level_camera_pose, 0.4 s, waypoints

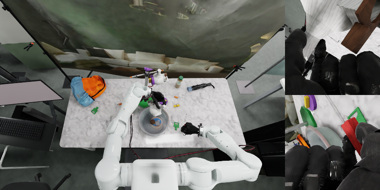R 362 1223 276, 1 92 39, 97 9 -23, 12, tips -16 -155 178, -14 -165 171, -14 -128 91, -2 -131 77, 6 -133 70. L 146 1053 396, 22 48 -85, 79 41 44, 21, tips -30 148 195, -13 165 189, -29 126 96, -17 127 82, -2 122 75. Camera 1313, 0 90 43, 100 0 0
R590806319501592539597509477012t500500500i500500500m500500500r500500500l500500500 L537763349522548415579541544021t500500500i500500500m500500500r500500500l500500500

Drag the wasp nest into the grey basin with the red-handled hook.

R610817329516593534587503451000 L537763349522548415579541545000t500501500i500501500
